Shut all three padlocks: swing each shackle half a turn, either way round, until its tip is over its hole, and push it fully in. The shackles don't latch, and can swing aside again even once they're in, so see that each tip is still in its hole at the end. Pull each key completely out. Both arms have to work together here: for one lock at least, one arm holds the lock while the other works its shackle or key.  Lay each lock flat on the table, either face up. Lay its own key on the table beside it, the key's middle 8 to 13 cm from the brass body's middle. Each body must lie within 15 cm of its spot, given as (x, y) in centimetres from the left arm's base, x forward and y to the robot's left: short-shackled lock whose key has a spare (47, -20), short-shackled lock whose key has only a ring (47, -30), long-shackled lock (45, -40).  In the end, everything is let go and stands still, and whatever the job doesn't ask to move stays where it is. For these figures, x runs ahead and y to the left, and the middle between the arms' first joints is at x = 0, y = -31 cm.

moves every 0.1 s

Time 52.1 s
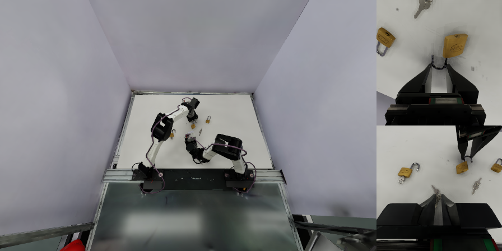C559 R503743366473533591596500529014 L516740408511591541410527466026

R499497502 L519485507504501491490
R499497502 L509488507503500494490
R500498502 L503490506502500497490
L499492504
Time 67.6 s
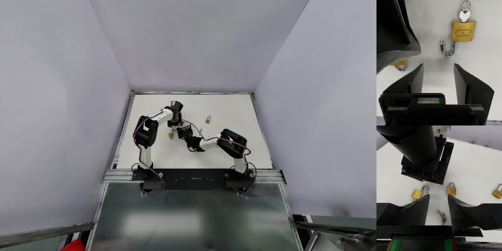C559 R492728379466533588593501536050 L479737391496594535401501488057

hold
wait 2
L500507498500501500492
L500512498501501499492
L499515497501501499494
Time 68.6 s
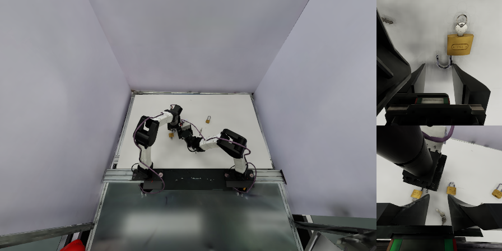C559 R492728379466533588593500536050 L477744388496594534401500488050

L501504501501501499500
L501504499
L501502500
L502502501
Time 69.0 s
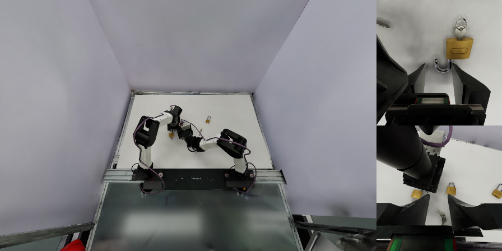C559 R492728379466533588593500535050 L477745387496594534401500488050

L502501501
L502501501
L502501501
L501501501
L501501501
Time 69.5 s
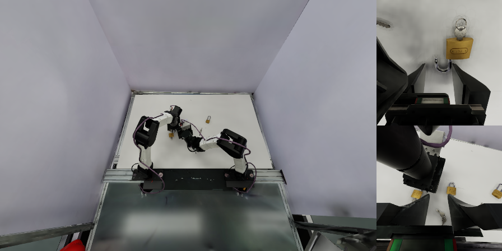C559 R492728379466533588593501535050 L477745387496594534401500489050

L501501501
L502501501
L502501501
hold
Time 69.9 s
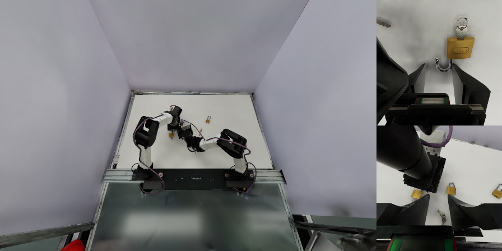C559 R492728379466533588593501535050 L477745388497594535401501489050

hold
hold
hold
R490501495500507500484 L499500499499500501460
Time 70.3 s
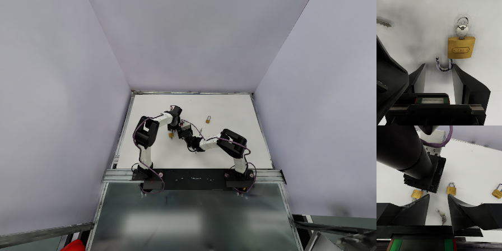C559 R493728379467532589594500535048 L478745388497594535401501489044

R480503490500514500484 L499499499499500501460
R470503486500520500488 L499499499499500501462
R467501483500524501500 L499499499499500501473
R477501489500525500500 L500497509498502501473
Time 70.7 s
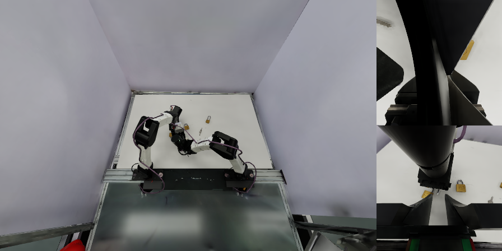C559 R481729375479531593598502522034 L478745388497594535401501490028

R487504496499526499500 L501495519496504502473
R497507506499522497500 L504494533497505502490
R502508512499518496500 L506495543498506501490
R507507510499512495500 L504498532498505501490
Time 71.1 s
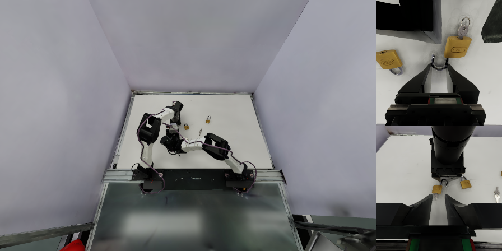C559 R475732376496532595600503504034 L480744398498594534400500494028

R508505517500508496500 L504499531497505501490
R507504524500505497500 L504499532496504501490
R505501525501504498500 L505498530497504501490
R503500532501503499500 L505499534498503501490
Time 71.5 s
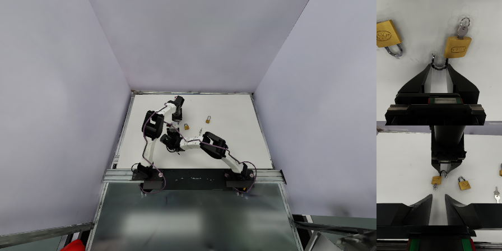C559 R477735380501533594600500499034 L482744408499594534400500497028

R498499532 L504500531498503501490
R494496526 L504499527498503501490
R493498527 L504501526500502500490
R492498525 L502502520500501500490
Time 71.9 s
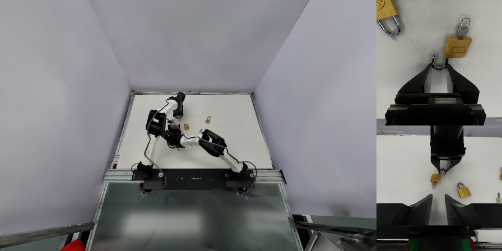C559 R479737389504531595600499496034 L484744418499594534400500499028

R491498524500497501500 L503501521
R492498519 L502500518501501499490
R492497517499497501500 L500500510
R491496515499497501500 L498500503
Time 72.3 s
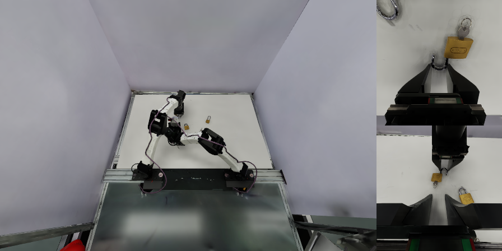C559 R479738395504532595600499496034 L485744423500594535400500500028

R491495515499497501500 L498499501
R492496514
R493497514 L499499502
R493497513 L499499502
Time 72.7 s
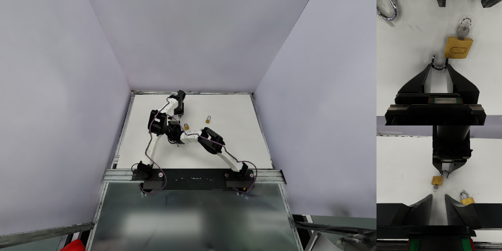C559 R479739398504532595600499496034 L485744423500594535400500500028

R493496513 L499499502
R493495511
R493494508
R493494505
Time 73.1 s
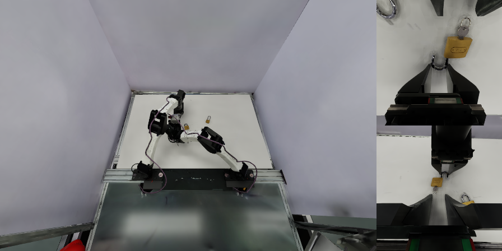C559 R479740400504532595600499496034 L485744424500594535400500500028

R493494504
R493494504
R493494504
R495495503
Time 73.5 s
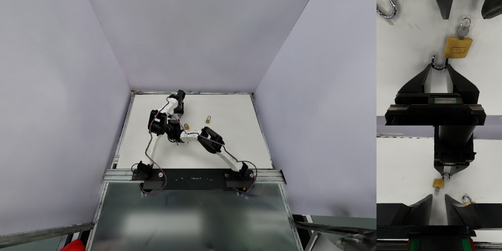C559 R477738401502532595600500498034 L485744424501594534400500500028

R498498502
hold
hold
hold
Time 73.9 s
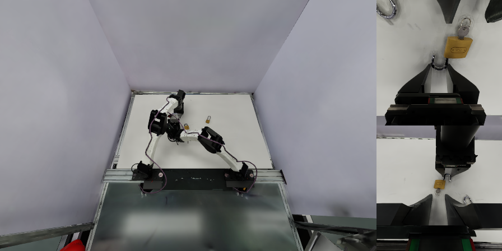C559 R477738401501532595600501499034 L485744424501594534400500500028

hold
hold
R501503504
R500505508500501500500
R500506511
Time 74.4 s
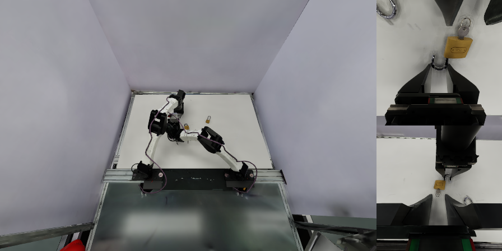C559 R477738403502532595600500498034 L485744424501594534400500500028

R501507511500502500500
R501505507
R500504506
R500504505
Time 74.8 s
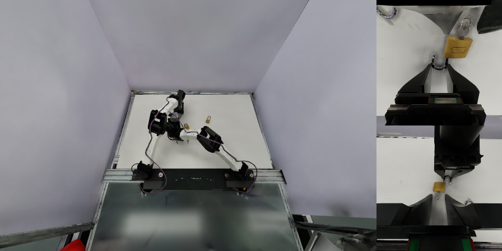C559 R477740405503532595600500497034 L485744424501594534400500500028

R500505506
R501505506
R500502504
R499499502
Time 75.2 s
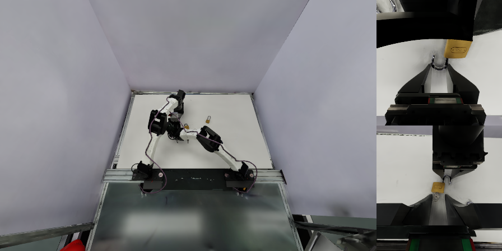C559 R478743407504533594600499496034 L485744424501594534400500500028

R498497501
R498497500
R498497500
R498497500
R498497500
R498497500
R498498500
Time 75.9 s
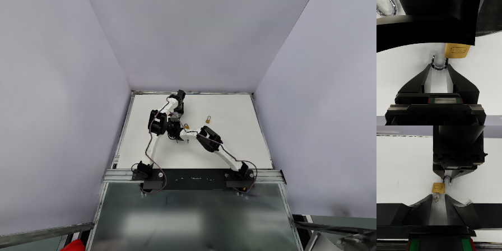C559 R477742407503533594600500496034 L485744424501594534400501500028

hold
hold
hold
hold
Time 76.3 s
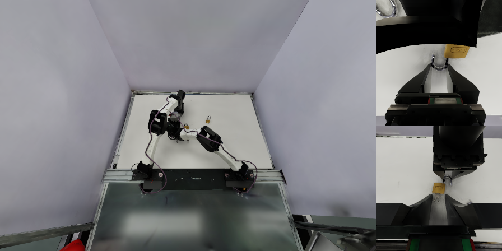C559 R477742407503532595600500496034 L485744424501594534400501500028

R500500500500501500466
R500500499500501500466
R500500500500501500479
R501500500500501499487
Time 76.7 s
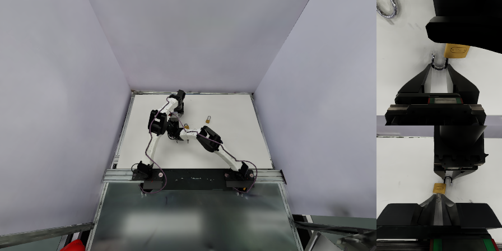C559 R477742407503532595600501497014 L485744424501594535400501500028

R502497494500502499487
R503494487500502499487
R504492477501503500490
R506489466501503500490
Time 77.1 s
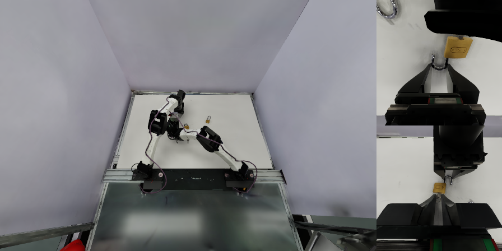C559 R477742407503532595600501496014 L485744424501594534400501500028

R505489456
R504489454
R505489465501502500490 L514495500500499494490
R506490475 L528489499500499487490
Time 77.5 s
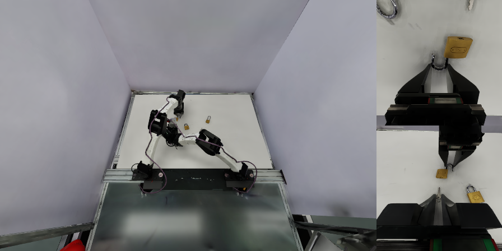C559 R475743393502533594600500497014 L486744424502594535400502500028

R509491483501502500490 L534486499500498484490
R509493489 L539485499500498482490
R508494490 L541484499500498482490
R507495491 L542483499500499482490
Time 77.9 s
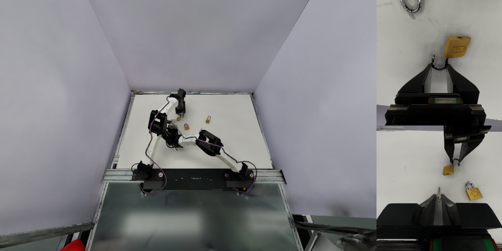C559 R476743391503532595600501496014 L492741424512593535401514499028

R507496490 L539484499500499484490
R506496491 L534488497500500486490
R506496491 L529491497499500488490
R506495492 L526494496499500490490
